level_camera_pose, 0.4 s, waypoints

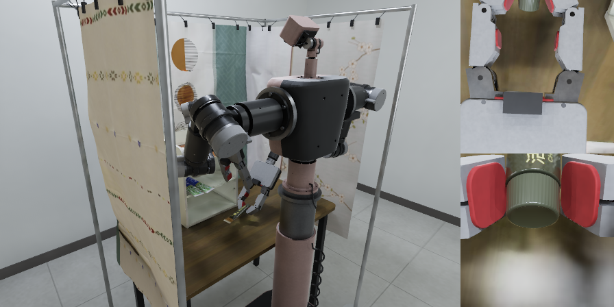R 71 750 1229, -48 75 -46, -70 0 72, 23. L 37 583 1211, 26 92 28, -72 -1 70, 106. Camera 805, 0 34 94, 100 0 0
R518688557452575454430500572023 L509646553526592528428499570106

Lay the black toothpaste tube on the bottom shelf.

R518688557452575454430500572022 L497617551485593533414471541106
